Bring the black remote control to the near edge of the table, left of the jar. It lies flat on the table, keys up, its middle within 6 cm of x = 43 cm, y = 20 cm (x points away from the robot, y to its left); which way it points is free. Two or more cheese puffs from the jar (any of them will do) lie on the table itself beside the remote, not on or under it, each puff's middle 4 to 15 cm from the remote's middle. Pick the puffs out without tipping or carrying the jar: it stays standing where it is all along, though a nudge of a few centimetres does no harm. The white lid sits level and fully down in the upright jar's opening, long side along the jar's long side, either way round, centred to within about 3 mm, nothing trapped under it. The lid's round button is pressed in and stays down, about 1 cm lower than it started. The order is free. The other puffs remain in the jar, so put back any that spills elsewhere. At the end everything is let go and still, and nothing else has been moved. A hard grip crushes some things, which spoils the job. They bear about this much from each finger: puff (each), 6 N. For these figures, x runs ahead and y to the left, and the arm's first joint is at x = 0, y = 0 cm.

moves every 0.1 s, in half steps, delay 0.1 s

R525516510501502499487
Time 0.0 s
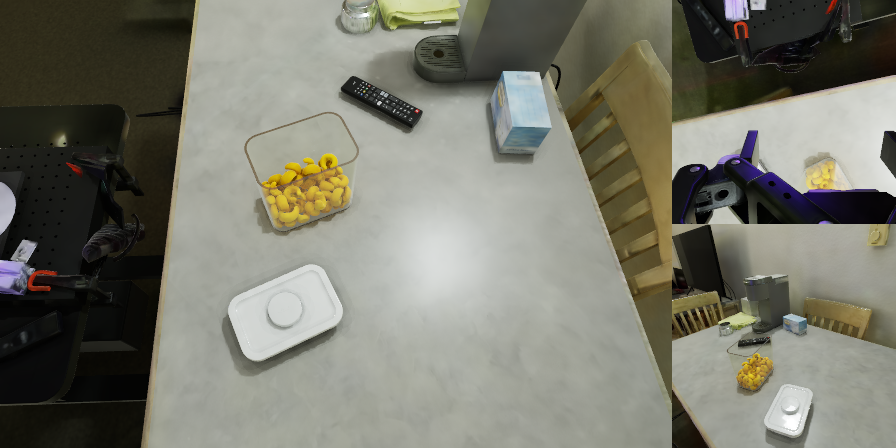C564 R422579363484595475519528594088e322503343

R547530520503506497487
R571544528504508496490
R583552533506512497500
R589554536506512497500
R569536527504510499500
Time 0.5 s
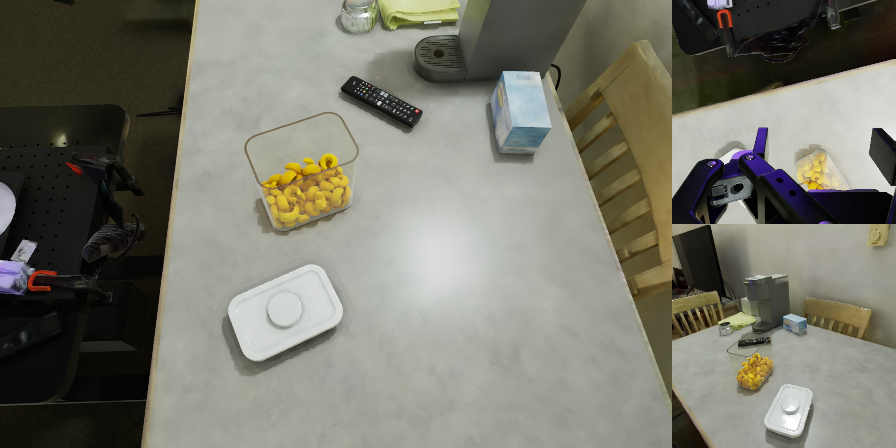C564 R431586367485596478522525594076e329501343

R571534528504510499500
R575534530504512496500
R586538533505512493500
R568530525503510495500
R571534525503510497500
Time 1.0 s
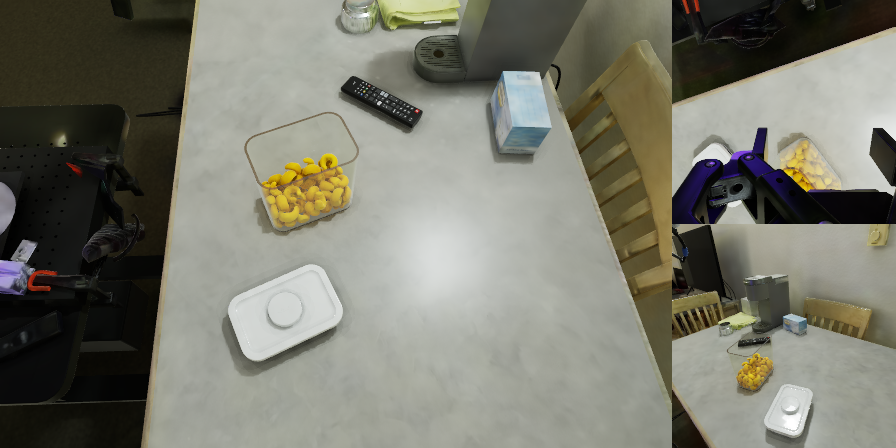C564 R442593372486597483528521594076e343498345

R576536525502510496500
R588542529503510495500
R571532522502508496500
R574536523502510496500
R579536523502510496500
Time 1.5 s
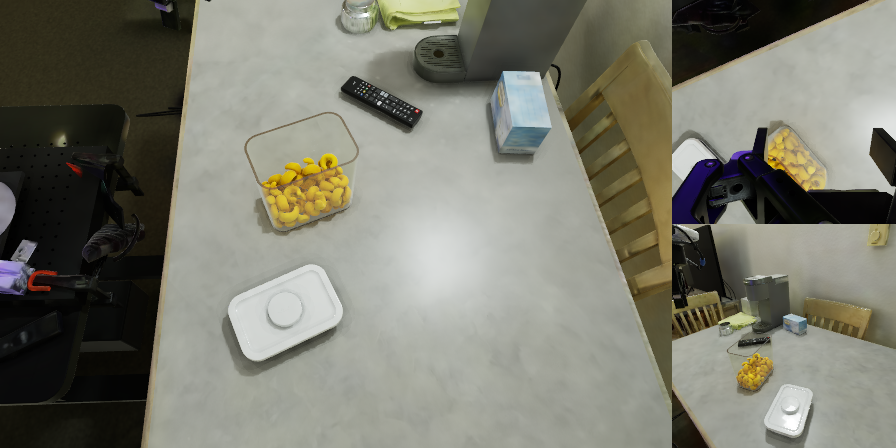C564 R453601377486598486532518593076e356499345

R589542528502510493500
R571532522502508496500
R574536523502508496500
R579538526503510495500
R589542530502512493500
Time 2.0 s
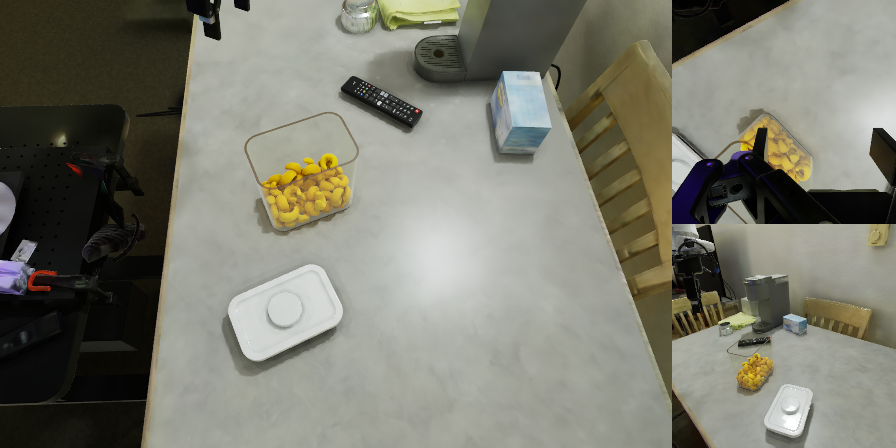C564 R465608381488599489537515592076e369501345

R571534522503510495500
R574536525503508495500
R578538527503510495500
R588542529503510495500
R571534525502508496500
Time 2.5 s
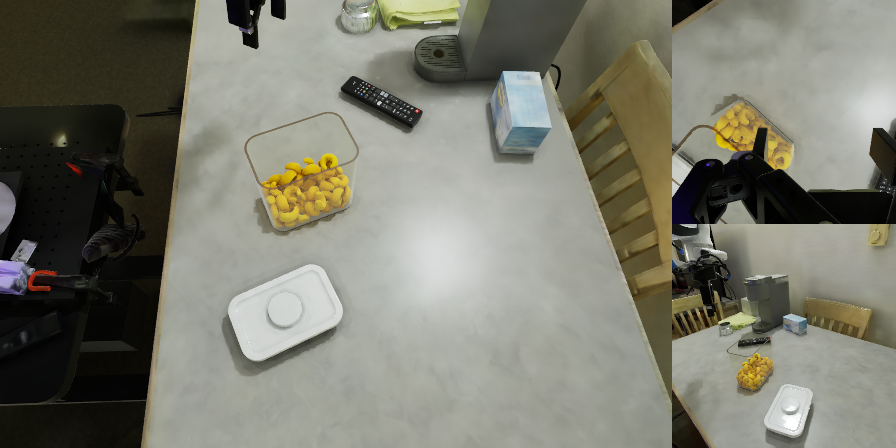C564 R476615385490599492542512590076e381505345

R574538528503508495500
R579540531503510495500
R586544536503510492500
R569534529502508493500
R572540529503508495500
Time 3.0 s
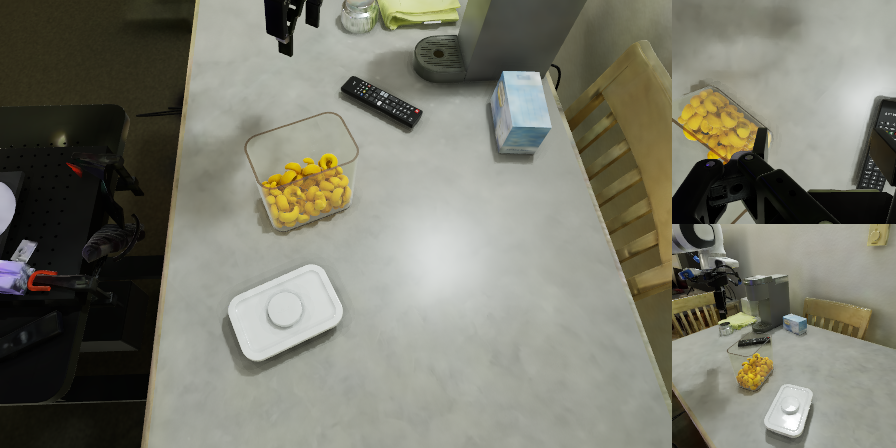C564 R488622390492600495547508588076e393511346

R579542528502510493500
R590546532502510493500
R574536525500508494500
R576542525500508494500
R581544527502510493500
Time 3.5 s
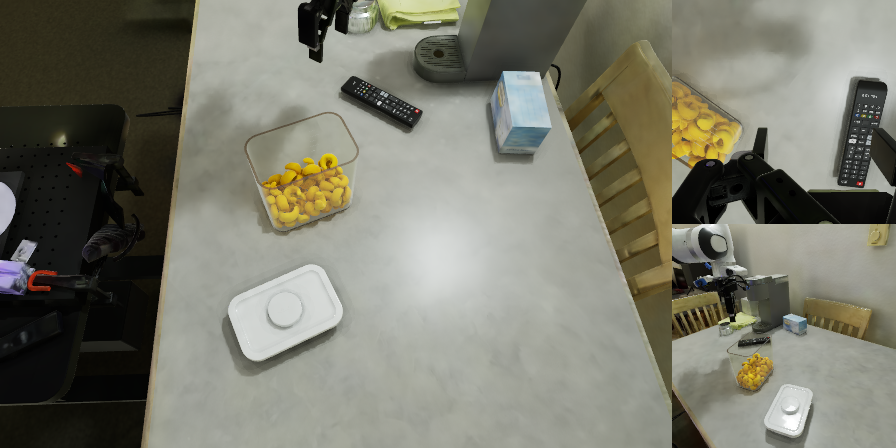C564 R498629395494600498550505586076e403519347

R588550529500510492500
R590560529502510493500
R590568529502510493500
R586570527502510493500
R581574524499508493500
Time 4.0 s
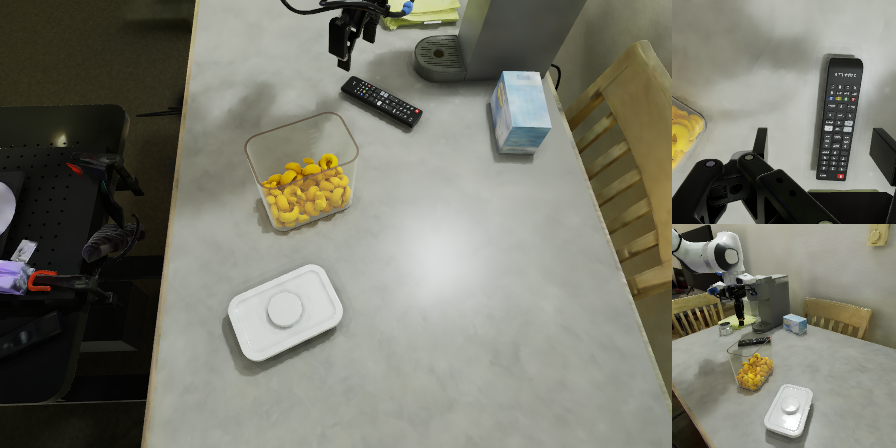C564 R511640400496600500555502584076e413530350

R572572524499506493500
R564564521497506494500
R556554517497504494500
R548544511497504494500
R539534508497504494500
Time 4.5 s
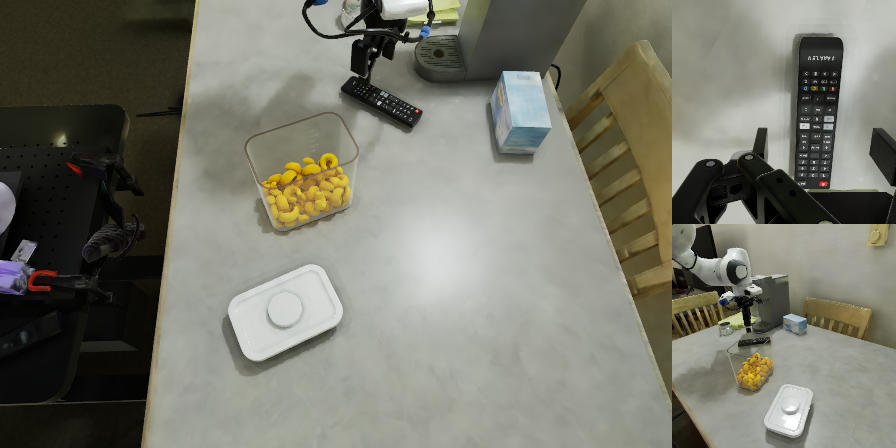C564 R519651403497600501556500583076e420542353

R534528505497504494500
R528522502
R525520501
R523520501
R523520501
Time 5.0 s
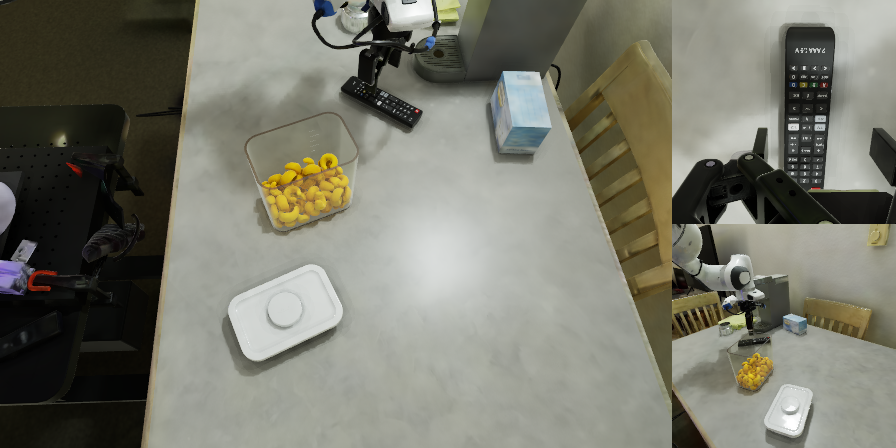C564 R521656404498600502557500582076e422547354

R523520501
R521514500
R518508500
R517504498
R514500498
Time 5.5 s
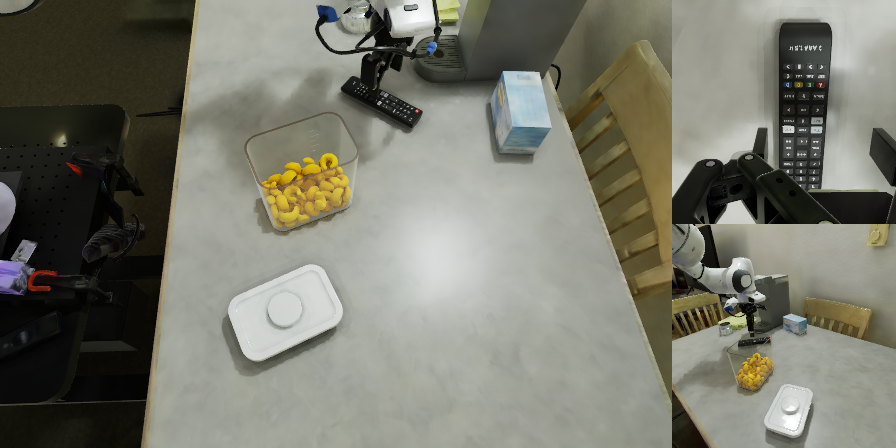C564 R523659405498600502557500582076e423550355

R513500496
R513500496
R510500496
R507502499
R504502499
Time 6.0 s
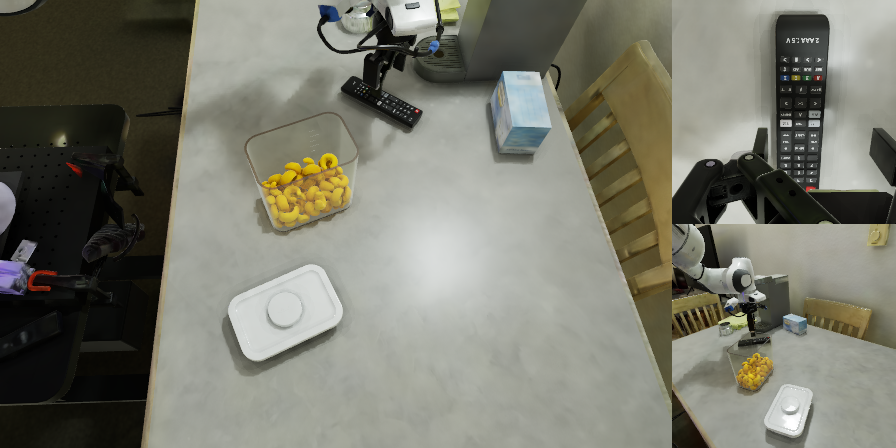C564 R524658404500600500558500582076e423551356

hold
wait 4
R489516497501498501500
R482532492501496501500
R481550490
R479562489
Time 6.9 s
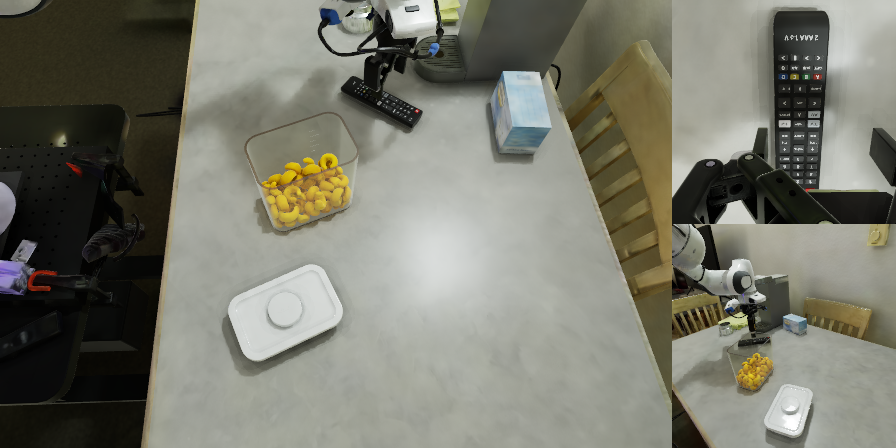C564 R524662404500600500558500582076e424552356

R484564491
R486562494
R490542495
R492522497
R495506497500496500460
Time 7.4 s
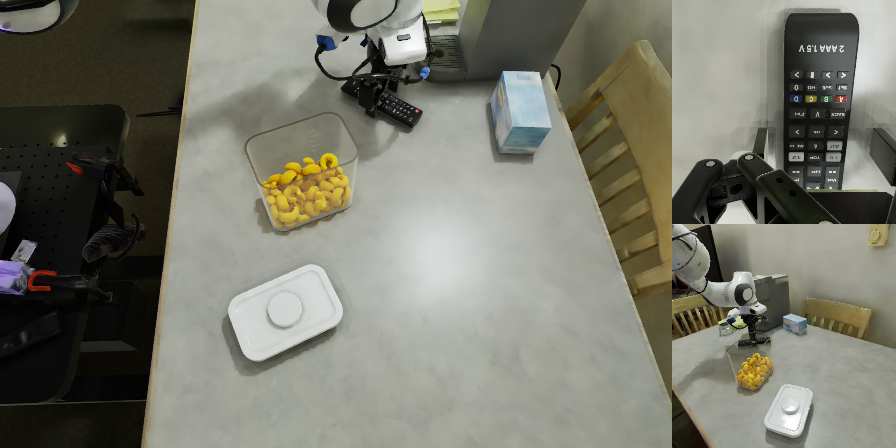C564 R522672403500600500557500582076e425556356

R496498498500496500460
R496496498500496500460
R493500498499496501460
R490502498500496503460
R490506498500496503460
